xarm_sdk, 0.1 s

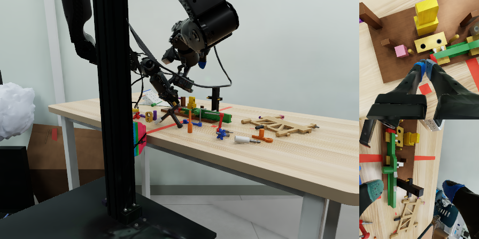R 308 -42 151, 70 27 -66, 68 3 74, 95. L 347 74 29, 56 -20 -80, -39 -92 -4, 0. Camera -400 -547 230, 75 61 -25, 63 -77 0
right.set_servo_cartesian([308.3, -41.7, 151.1, 131.8, -9.1, 102.6])
right.set_gripper_position(850)
left.set_servo_cartesian([346.6, 73.5, 29.4, -177.1, -36.4, -24.4])
left.set_gripper_position(0)

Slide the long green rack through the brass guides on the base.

right.set_servo_cartesian([308.4, -41.6, 151.2, 132.0, -9.2, 102.6])
left.set_servo_cartesian([343.9, 66.8, 28.4, -176.9, -35.8, -24.7])
